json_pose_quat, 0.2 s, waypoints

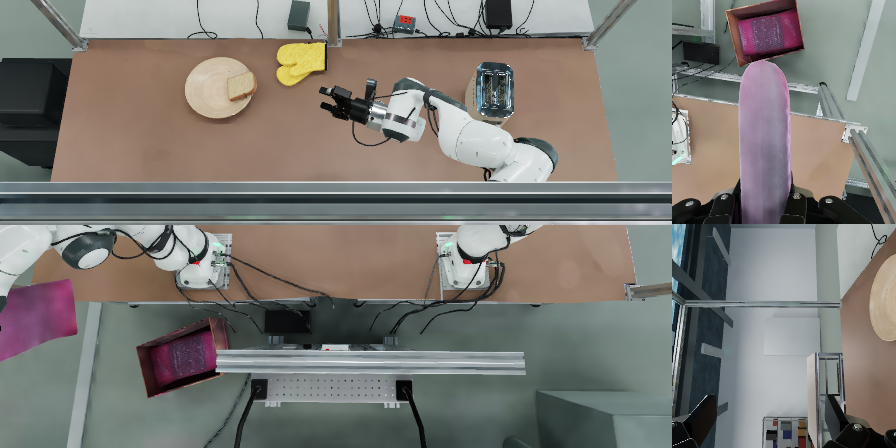R 431 41 1171, 36 93 0, 0 0 -100, 89. L -304 965 1177, 25 -7 -96, -13 98 -11, 32. Camera -307 -9 2358, 25 0 -97, 0 -100 0
{"right": {"position": [0.431, 0.041, 1.171], "rotation": [0.695, -0.695, 0.128, -0.128], "gripper": 0.089}, "left": {"position": [-0.304, 0.965, 1.177], "rotation": [0.124, -0.074, 0.988, -0.047], "gripper": 0.032}}

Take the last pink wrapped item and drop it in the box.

{"right": {"position": [0.431, 0.040, 1.171], "gripper": 0.088}, "left": {"position": [-0.371, 0.964, 1.102], "rotation": [0.095, -0.063, 0.993, -0.023], "gripper": 0.000}}
